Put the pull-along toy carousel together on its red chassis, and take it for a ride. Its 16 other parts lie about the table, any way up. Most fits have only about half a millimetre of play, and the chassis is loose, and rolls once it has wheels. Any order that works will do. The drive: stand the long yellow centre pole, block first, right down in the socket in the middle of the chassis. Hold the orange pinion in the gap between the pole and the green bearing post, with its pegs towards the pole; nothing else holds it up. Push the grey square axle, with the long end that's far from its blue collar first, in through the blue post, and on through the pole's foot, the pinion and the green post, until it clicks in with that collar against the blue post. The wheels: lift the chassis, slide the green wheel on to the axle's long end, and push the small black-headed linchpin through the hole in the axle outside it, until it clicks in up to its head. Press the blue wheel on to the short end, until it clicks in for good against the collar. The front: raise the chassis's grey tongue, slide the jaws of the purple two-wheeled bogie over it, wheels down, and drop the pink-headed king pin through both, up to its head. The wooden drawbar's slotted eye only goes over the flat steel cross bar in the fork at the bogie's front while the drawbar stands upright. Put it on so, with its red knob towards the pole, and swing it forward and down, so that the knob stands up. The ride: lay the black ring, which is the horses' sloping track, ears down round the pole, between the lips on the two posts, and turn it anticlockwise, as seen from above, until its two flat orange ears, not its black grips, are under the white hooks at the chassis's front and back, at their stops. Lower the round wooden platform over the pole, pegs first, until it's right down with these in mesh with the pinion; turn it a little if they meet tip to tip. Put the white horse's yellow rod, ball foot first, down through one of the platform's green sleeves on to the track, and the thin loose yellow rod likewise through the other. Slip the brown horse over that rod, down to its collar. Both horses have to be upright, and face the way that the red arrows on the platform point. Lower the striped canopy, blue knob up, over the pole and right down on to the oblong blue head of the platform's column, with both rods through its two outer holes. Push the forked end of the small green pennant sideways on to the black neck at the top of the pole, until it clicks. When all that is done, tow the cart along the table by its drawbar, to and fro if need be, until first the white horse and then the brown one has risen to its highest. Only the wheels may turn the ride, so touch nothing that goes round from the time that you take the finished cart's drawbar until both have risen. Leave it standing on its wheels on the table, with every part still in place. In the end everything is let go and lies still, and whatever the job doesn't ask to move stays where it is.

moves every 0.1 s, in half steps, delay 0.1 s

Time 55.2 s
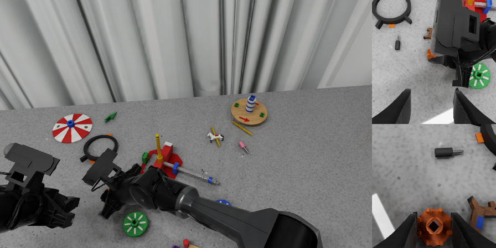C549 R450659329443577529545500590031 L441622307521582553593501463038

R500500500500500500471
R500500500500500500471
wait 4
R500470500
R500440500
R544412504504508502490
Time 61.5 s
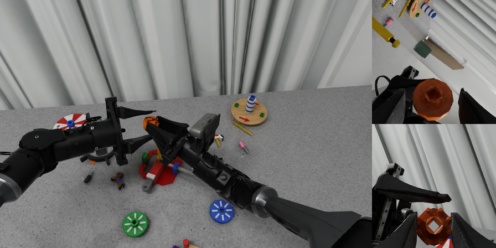C549 R481612347420475555546534582031 L481613348585524546488422562048

L500500500500500502460
L500500500500500502468
L500502500500500502468
L500502500500500502468
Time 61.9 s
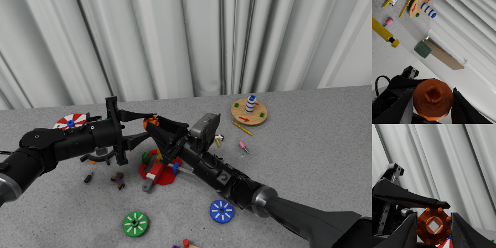C549 R482611348420475555546534582031 L481613348585524546488422562034

hold
hold
hold
hold
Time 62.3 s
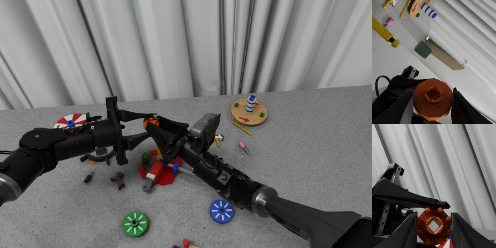C549 R482611348420475555546534582031 L481613348585524546488422562034

R498502500500500500514
R498502500500500500512
R498502500500500500509
hold
hold
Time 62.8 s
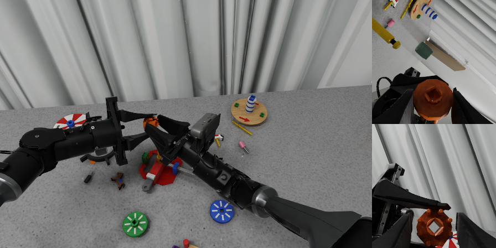C549 R482611348420475555546533582041 L481614348585525546489422562034

hold
R530512479
R562522456
R586524416501510490500
R593518386504520478500
R601530405506536460491 L466512479495508516490
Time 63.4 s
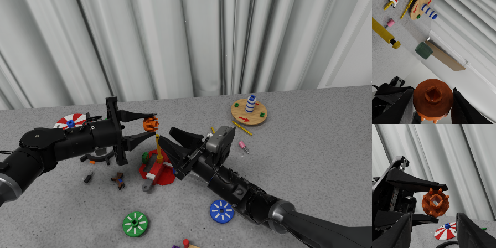C549 R491614338421477557549532581041 L481614348585525546489422562034

R608554442501548448491 L433526460489516533490
R605576492492550437495 L427546465480516546490
R600586523482550434500 L436558480477514552490
R588586544472542431500 L459576508477508550490
